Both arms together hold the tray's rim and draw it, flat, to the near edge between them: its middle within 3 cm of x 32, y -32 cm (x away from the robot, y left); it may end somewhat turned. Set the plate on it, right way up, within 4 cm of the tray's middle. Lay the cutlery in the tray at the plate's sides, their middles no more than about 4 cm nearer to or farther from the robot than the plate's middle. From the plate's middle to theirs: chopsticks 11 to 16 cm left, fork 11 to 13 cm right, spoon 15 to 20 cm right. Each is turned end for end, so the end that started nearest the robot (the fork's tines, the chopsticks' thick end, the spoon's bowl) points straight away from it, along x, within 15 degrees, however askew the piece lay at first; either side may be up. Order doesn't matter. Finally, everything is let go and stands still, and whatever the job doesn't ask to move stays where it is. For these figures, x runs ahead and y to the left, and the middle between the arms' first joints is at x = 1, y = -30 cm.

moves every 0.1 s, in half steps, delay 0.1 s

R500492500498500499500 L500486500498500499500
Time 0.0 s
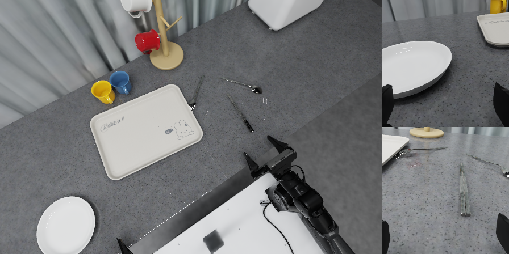C569 R561680303451526583585492552100 L436678222446520582584516552100

R500484500496500500500 L501472503498500496500
R496462502489500498500 L501432510495502492500
R494436506485502498500 L498390518494502491500
R485406517479504496500 L492352535492502486500
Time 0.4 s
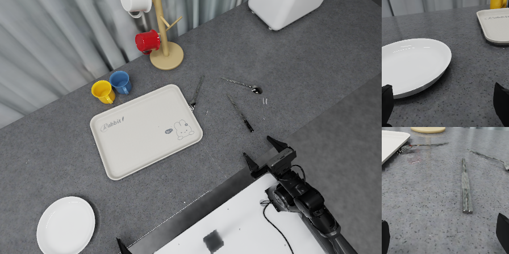C569 R560679303451531582585493553100 L435674222447525581585516551100

R477390526472502497500 L485336552488502481500
R458388542461502495500 L476340577484504476500
R443392554453500492500 L472350595482506472500
R425416564448500494500 L467380618480506467500
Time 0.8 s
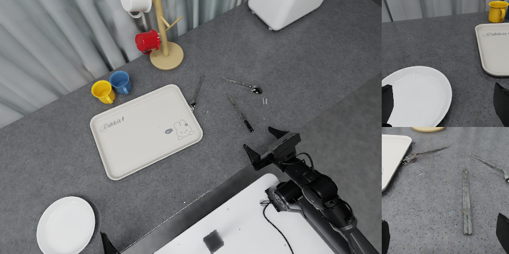C569 R556663307453547575585499553100 L432650231450538578586513549100

R411434568445500494500 L465404633478508463500
R401470566441500492500 L465446645475508461500
R397492561442498490500 L469478650473510460500
R394518550444498489460 L477516648473510460460
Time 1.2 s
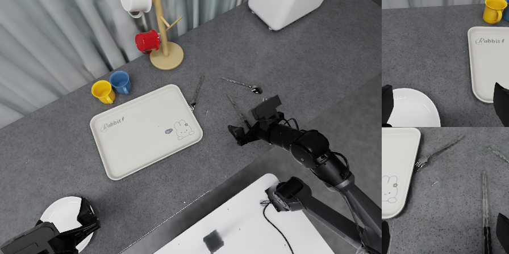C569 R541655318456571556584511553100 L423639254462561570589504545100

R395534541444498489460 L485530643475510461460
R401544528449498487460 L495546633475508461460
R406548519452498487466 L503554624476508462466
R420546507458498488480 L514562607477508465479
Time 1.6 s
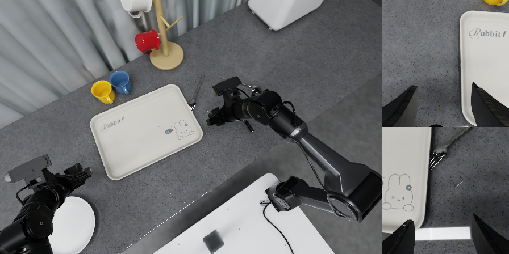C569 R523664326463588529585519549046 L416652279480581555590493542047

R433540499462498489494 L519562594478508467493
R450526490470500491500 L527546571484506473500
R462514486476500493500 L531528552489506477500
R478498482484498495500 L534494528496504483500
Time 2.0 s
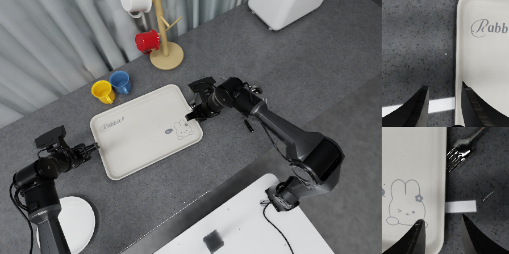C569 R510676329470595511586522545033 L413674296496591540590486542033

R490486482488498497500 L536468515501504487500
R500472481493498500500 L536444503505504491500
R505466480 L535430496509504494500
R508462479 L534422490510504495500
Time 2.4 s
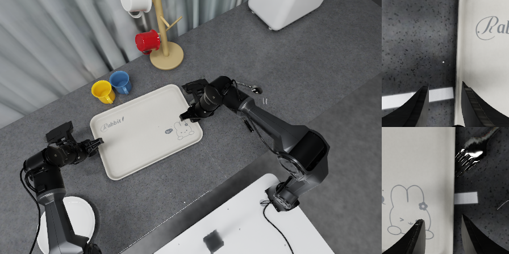C569 R507680329473596506587522544033 L414682300501594535589483543033

R508460479 L535420489509502496500
R510462480 L533422488509502496500
R510462480 L532422489509502496500
R508464484 L528428489510504499500
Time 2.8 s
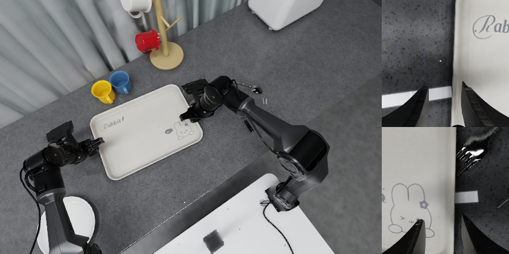C569 R507680329473596505587522544033 L415680300502594535589482542033

R506472490 L520442494510502499500
R504484493 L512464496506502501500
R502496497 L504488498
hold
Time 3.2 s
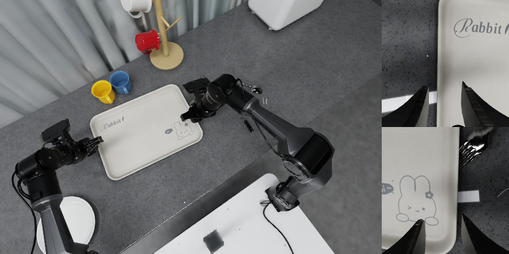C569 R508676327472596505587523544033 L418672299503592539589480541033

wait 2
R502512501498500496500 L499516502498500499500
R503522502 L501530503495500497500
R503546502493502493500 L502558504489498495500
R504568505490502489500 L504584505485498493500
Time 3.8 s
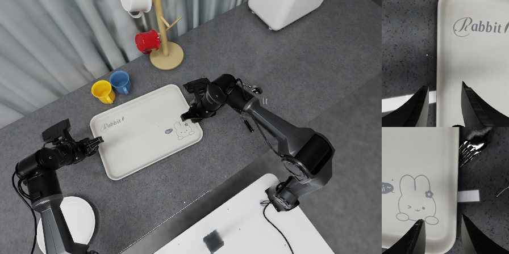C569 R508676327472596504587523544033 L418673299503592539589480541033

R501578506490502489500 L505592510487498494500
R499574506493502493500 L502586513490498496500
R497560505 L499566513
R496548502 L497552512
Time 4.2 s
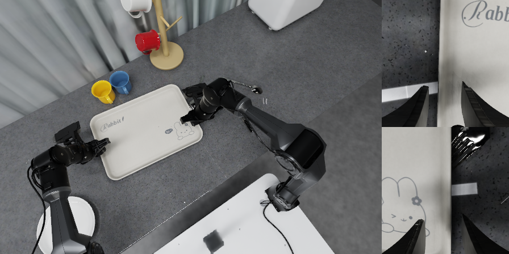C569 R508686327476597500588521542033 L419685300506594533588480542033

R497532501 L498534508
R500522500 L498522503
R501514498 L500512500
R501510498 L500508500
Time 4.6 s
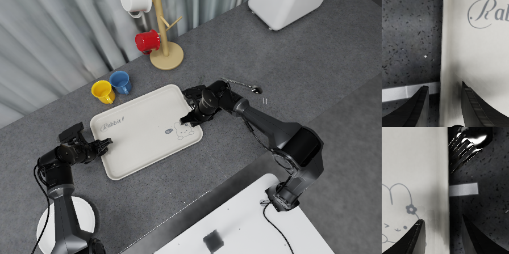C569 R508689328476597500588522541033 L419689301506594532588480543033

R501510498499498497467 L500506500500500500467
R502508497499498497467 L500504500500500500467
R502508497499498497483 L500504500500500500482
R501508498499498497490 L498506499498500499488
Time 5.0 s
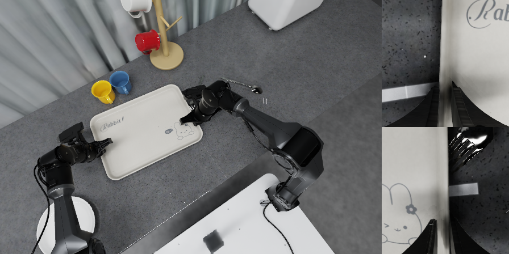C569 R507689328476597500588522541011 L419689301506594533588480543013

R502508497499498497490 L498506499500500500488
R502508497499498497490 L498506499500500500488
R501508498 L498506499
R503508499 L498504499
R503508499 L498504499
R503506499 L500504500
R501506498 L500504500
R501506498 L500504500
R501506498
R501506498
R501504498
R501504498
R501504498
R501504498
R501504498
R501504498
R504494493 L502494492
R507484488 L507484485
R513486480500496500490 L512486472498498499490
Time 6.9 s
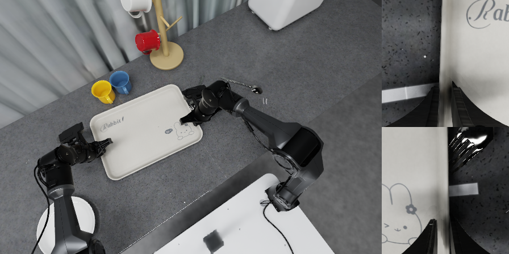C569 R507689328476597500588522542011 L419689301506594533588480543013

R518488471 L520488460
R523488463500496500490 L526488450498496499490
R525488459500496500490 L529488445
R530488455499494502490 L534488441500494500490
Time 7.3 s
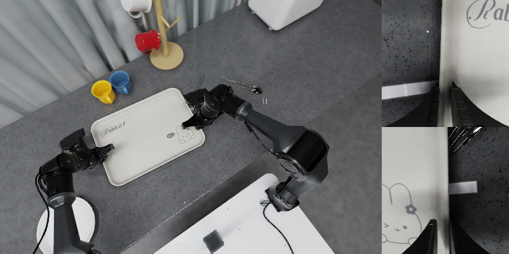C569 R510689323477597499588521543011 L422689295506594532587480544013

R533488454 L538490439
R535490451501494503490 L539490437502494501490
R535490451 L540488435502494501490
R537490452501494503490 L540490435502494501490
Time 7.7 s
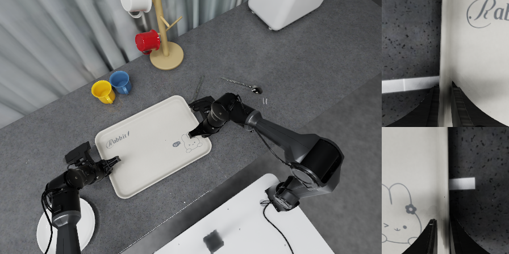C569 R516689315478597498586521547011 L429689283505595532586479547013

R537490452 L541490438502494501490
R536490454501496503490 L538490441502494501490
R531490458502496504490 L535490447502494504490
R518490474 L521490466
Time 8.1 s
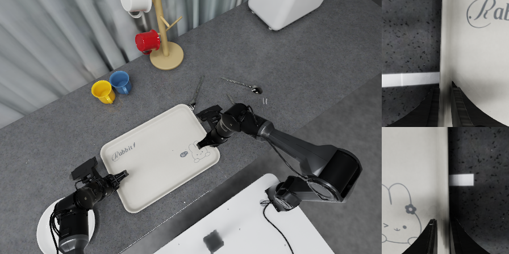C569 R522689306478598497584520550011 L437689272505595532584479550013

R517490480 L517492473
R514490481502498504490 L516494477502496504490
R513490482 L515494479
R511492486 L512496484
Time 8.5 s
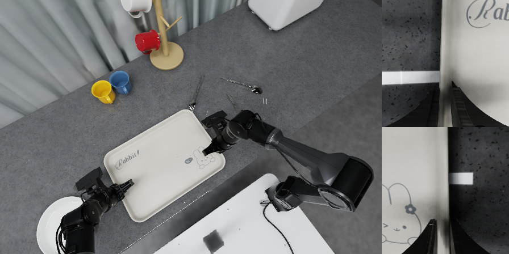C569 R526689301478598497583520552010 L442688265504595532583479552013

R509492489 L507498488
R507494493501500503490 L505498491501498503490
R503494495 L503498495
R501494498 L501498498
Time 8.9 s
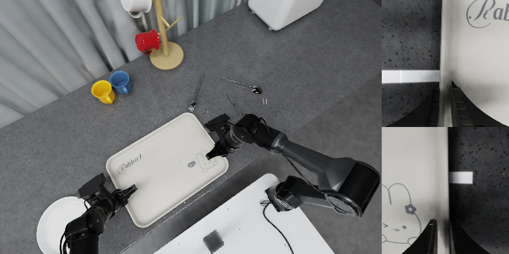C569 R528689298478598496583520553010 L444688261504595532582479553013

R502496497 L501500498
R505498496 L502504497
R503498495501500503490 L501504498
L499504502
